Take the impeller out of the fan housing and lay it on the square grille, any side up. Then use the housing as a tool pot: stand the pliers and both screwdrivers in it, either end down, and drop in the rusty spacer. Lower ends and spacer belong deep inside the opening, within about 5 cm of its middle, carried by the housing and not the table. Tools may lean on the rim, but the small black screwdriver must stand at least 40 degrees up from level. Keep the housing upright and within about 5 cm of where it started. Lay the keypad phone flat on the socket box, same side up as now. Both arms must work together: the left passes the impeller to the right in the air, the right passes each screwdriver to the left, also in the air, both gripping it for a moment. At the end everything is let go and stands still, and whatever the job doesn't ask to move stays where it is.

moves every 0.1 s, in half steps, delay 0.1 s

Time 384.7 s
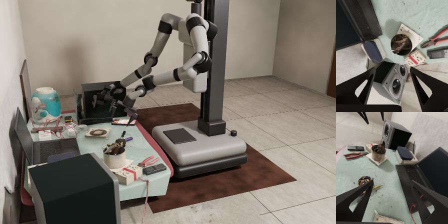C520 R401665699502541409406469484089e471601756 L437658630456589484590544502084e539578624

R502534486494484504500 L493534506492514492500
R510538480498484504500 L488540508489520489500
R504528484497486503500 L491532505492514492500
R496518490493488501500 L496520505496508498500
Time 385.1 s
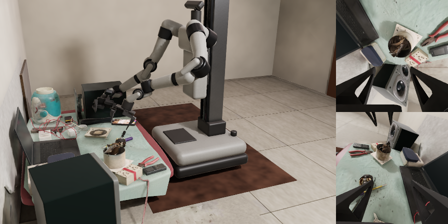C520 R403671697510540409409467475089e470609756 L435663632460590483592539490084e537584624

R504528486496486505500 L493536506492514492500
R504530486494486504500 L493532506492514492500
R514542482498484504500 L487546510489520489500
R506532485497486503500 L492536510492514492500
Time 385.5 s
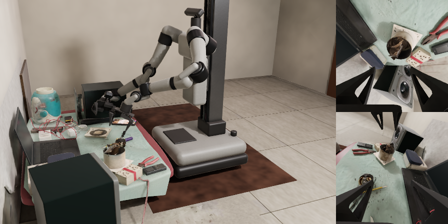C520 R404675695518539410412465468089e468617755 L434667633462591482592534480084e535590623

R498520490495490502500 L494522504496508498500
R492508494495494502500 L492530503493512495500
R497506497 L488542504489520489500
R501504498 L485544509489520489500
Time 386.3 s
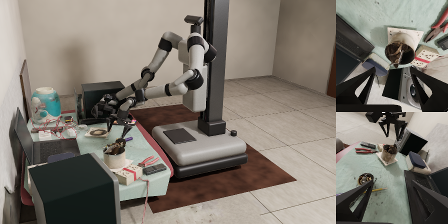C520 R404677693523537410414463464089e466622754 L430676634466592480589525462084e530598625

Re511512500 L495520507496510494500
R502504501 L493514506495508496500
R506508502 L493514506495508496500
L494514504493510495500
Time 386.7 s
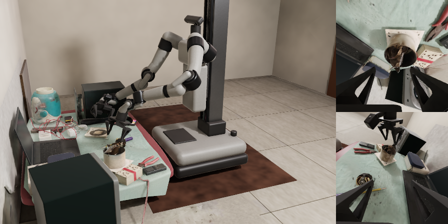C520 R403676693522536409414462465089e467622754 L429680635468592479588521456084e527599626

L497512503495508496500
L497506501
hold
hold
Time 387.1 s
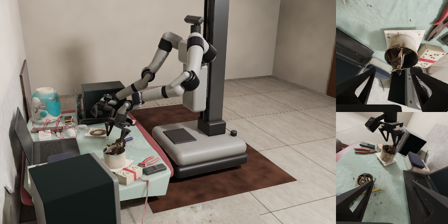C520 R403677693522536409414463464089e467623754 L428682635469593479587518453084e525600627

hold
hold
hold
hold
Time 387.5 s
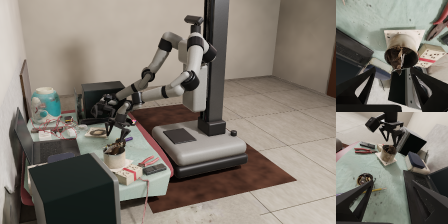C520 R403677693522536409415462464089e467623754 L428682635469592478586518453084e525600627

R494498504500502500500e500500504
R480494516501506507500e502504516
R464488530503512514500e504508532
R448478546502516520500e507510551
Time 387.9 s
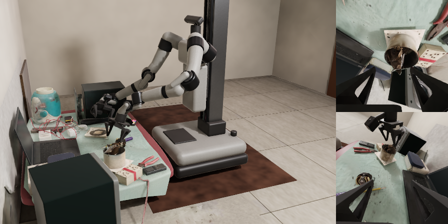C520 R400675695518538409416459466089e467623757 L428682635469592478586518453084e525600627

R453472545499518523500e511510567
R468468536497516523500e516510580
R493474527494512519500e521506585
R519480517490508513500e524500584
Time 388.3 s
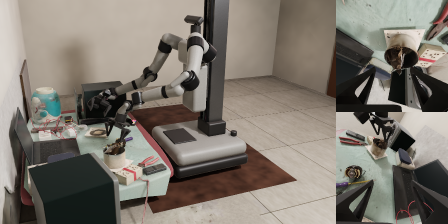C520 R394668700502537407421444476089e470625769 L428682635469592478586518453084e525600627

R549490501487504505500e526494584
R573500496484504496500e530490584
R590510496484506487500e532484580
R598518504485508479500e530480573
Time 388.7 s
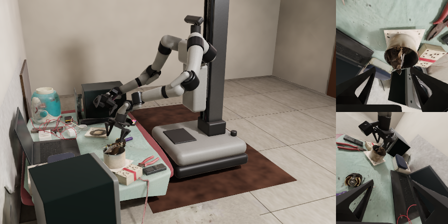C520 R405665697501527404421441483089e474624783 L428682635469592478586518453084e525600627

R596522510487508475500e528478564
R579522513490510476500e522478550
R559518514493510480500e515482537
R534510512496506488500e510488524
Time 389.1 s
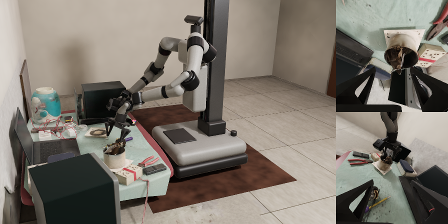C520 R425669698500517401411454492089e480621795 L428682635469592478586518453084e525600627

R510504508500504496500e504494510
R496500505
R497498501
hold
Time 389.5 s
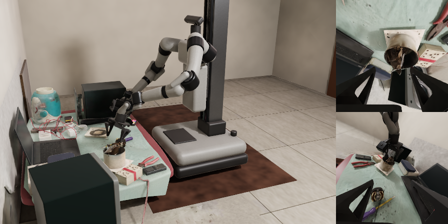C520 R427670698499517401411456493089e481619797 L428682635469592478586518453084e525600627

hold
R497502503
hold
hold
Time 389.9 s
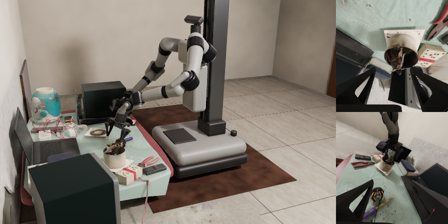C520 R427669698499517401410456494089e481619797 L428682635469592478586518453084e525600628

L505516498
L509532493500498500500
L504544491
L494550493
L486544496
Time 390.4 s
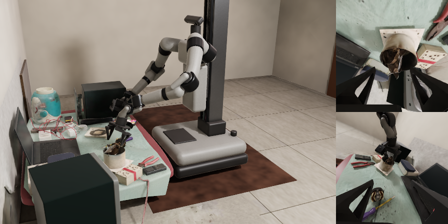C520 R427669698499516401410456494089e481619797 L429689632470593477587516453084e524603629

L481536499
L487520501503500503460
L494508504502500501460
L496500505502500501460
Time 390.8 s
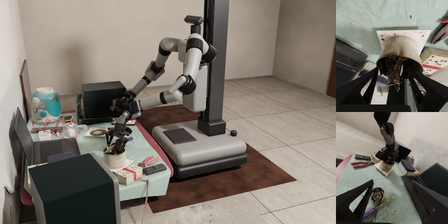C520 R427669698499516401410456494089e481619797 L428694632470593477587516453063e522606632

L496498500501500503460
L496498500501500503460
L496498498502500501460
hold
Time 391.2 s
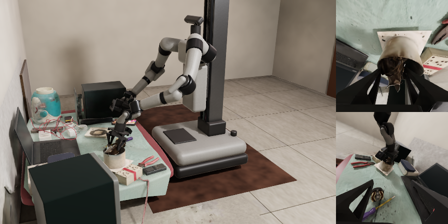C520 R427669698499516401410456494089e481619797 L427694632470593477587517453055e522606632

hold
hold
hold
L499468502
L499436502
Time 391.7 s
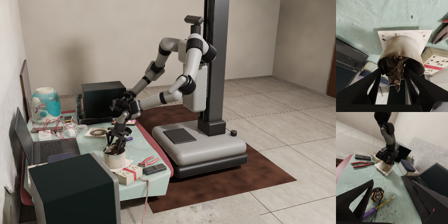C520 R427669698499516401410456494089e481619797 L427693633470593478587517453055e522604631

L501408498
L498398490
L500420504511496505490
L503442523525494508490
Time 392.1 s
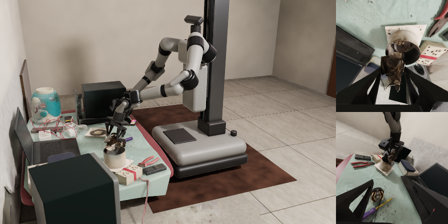C520 R427669698499516401410456494089e481619797 L426675634468593481586520453055e526598627

L508472534534494508490
L507492535537494509490
L508504538537496509490
L510506543538498507490
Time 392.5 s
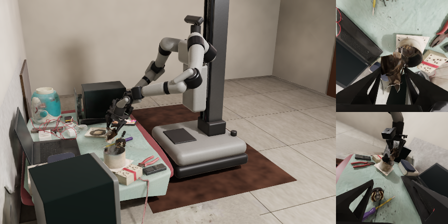C520 R427669698499516401410456494089e481619797 L426671641462592503586537464055e530597624

L508502544537496509490
L505498541537496509490
L508500544537496509490
L506502544537496509490
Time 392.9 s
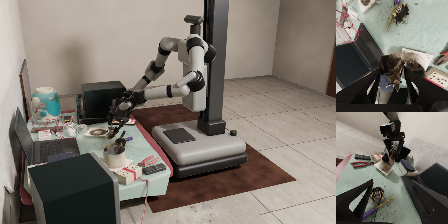C520 R427669698499516401410456494089e481619797 L427671649455585525583551478055e533601624

L508504542537496509490
L506502544539498510490
L506502542539496510490
L505504539538496507490
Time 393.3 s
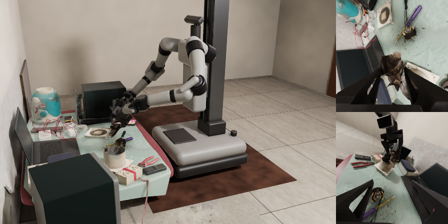C520 R427669698499516401410456494089e481619797 L427670657448572545579561494055e536606625

L506502544538496507490
L503500545537496509490
L504500528524498506490
L503502523522498505490
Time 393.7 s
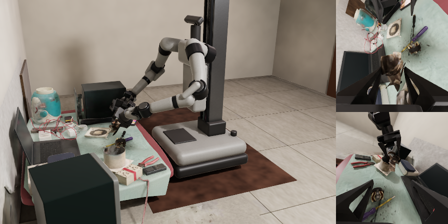C520 R427669698499516401410456494089e481619797 L428671665443558559576564510055e537612627

L502498522524498506490
L499496523524498506490
L502502520516498502490
L502500516514498504490
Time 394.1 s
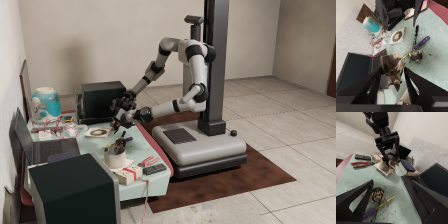C520 R427669698499516401410456494089e481619797 L428671669441547565574565520055e538616629

L500496515514498504490
L498496514516498504490
L501498518516498504490
L500500515514498504490
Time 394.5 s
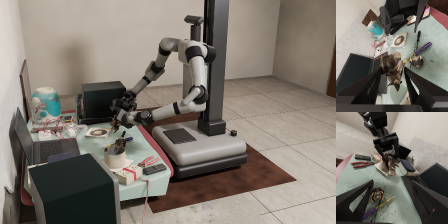C520 R427669698499516401410456494089e481619797 L428670672439540568571565526055e538619631

L501498509508500501490
hold
hold
hold
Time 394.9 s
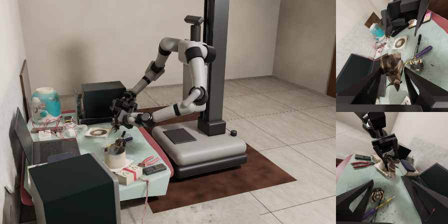C520 R427669698499516401410456494089e480620796 L429671673438537570571564529055e538620632

R500504470
R498510443
R501510435
R501504440
R498506454
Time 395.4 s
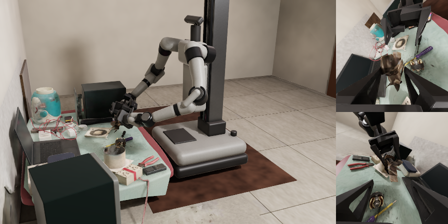C520 R427672690498516401410457495089e480624791 L428670673438537570571564529055e538620632

R497506460
R499504465
R498502478
R499504482
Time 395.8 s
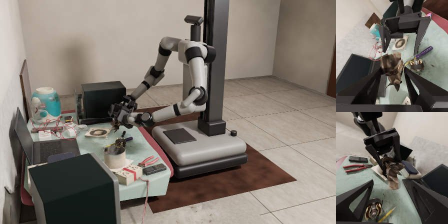C520 R426672684498516401410457495089e480626787 L428670673438536570571564529055e538620632

R499504482
R500504480
R500502480
R499504482
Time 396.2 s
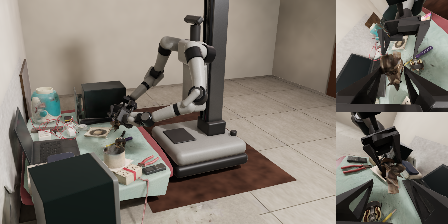C520 R426673681498516401410457495089e480627785 L428670673438536570571564529055e538620632

R500504480
R499502487
R499500493500500500460
R497500497500500500460
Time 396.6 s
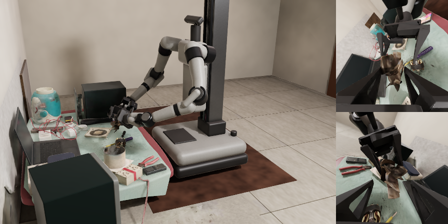C520 R426673679498516401410457495076e479628784 L428670673438536570571564529055e538620632

R499502497502500501460
R499502497502500501460
R499500497500500500460
R499500497500500500460
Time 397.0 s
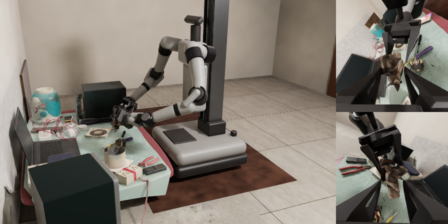C520 R426674679498516401410458495052e479628783 L428670673438536570571564529055e538620632

R499500497500500500460
hold
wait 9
L500500500500500500530
L500500500500500500530
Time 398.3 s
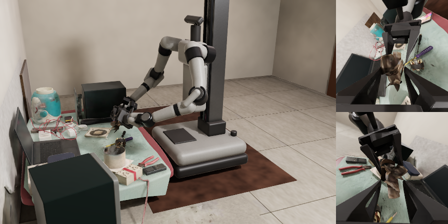C520 R426674678498516401410458495052e479628783 L428671673438537570571564529056e538620632

L500502500500500500527
L500502500500500500508
hold
hold
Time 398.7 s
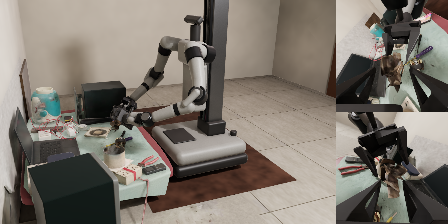C520 R426674678498516401409458495052e479628783 L428670673438536570571564529083e539619631

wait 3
L519490480
L537478457
L539480453
R494498530502502505490 L538494451502486494487
R491498559505504509490 L545502449509474489487
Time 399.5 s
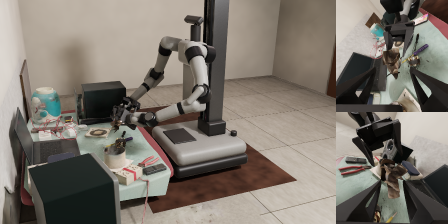C520 R426674679497517401410457495052e479627785 L434667666437536569570564531078e544615627

R492500555506504507490 L538508460506478490492
R480508553512508514490 L535526469505478487500
R471512555515512521490 L525524476510472487500
R473508543512508518490 L521518485509478489500
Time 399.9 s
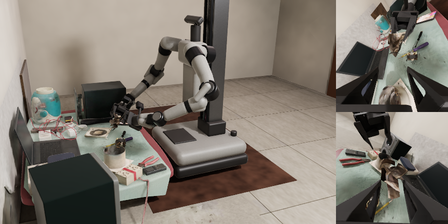C520 R422674690491523403414448496052e479623791 L440668659428537559568557547069e551611624

R469516554515512517490 L524524478507476488500
R466518557517514522490 L525524476510470487500
R475514546514510519490 L522520483507478488500
R471514549514510519490 L525524482507478488500
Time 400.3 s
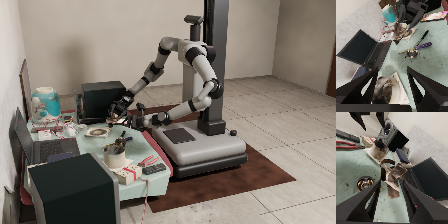C520 R416678700480531407421438497052e480620795 L445673655422540549563548561069e556609623

R468514552517512522490 L523522475510470487500
R475510544513510516490 L522518483507478488500
R472512547514510519490 L527526483507478488500
R468514552516512524490 L525524476508470486500
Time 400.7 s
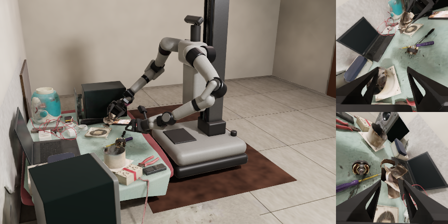C520 R410680709469536412430429495052e480618798 L448676650418543537555541573069e559607622

R473512543512510518490 L523520481507478488500
R474512548515512517490 L526522485507478488500
R467514553517514522490 L526522474510470487500
R475510546514510519490 L524522484507478488500
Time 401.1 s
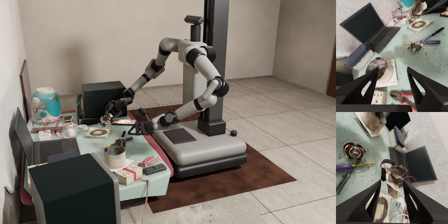C520 R404683718456540420440420493052e481617800 L452679645415547524542532585069e561606622

R474512548514510519490 L526524485507478488500
R466516555517512522490 L526524478510472487500
R472514547512510518490 L523520486507478488500
R472516551515512517490e517518505 L527524483507478488500
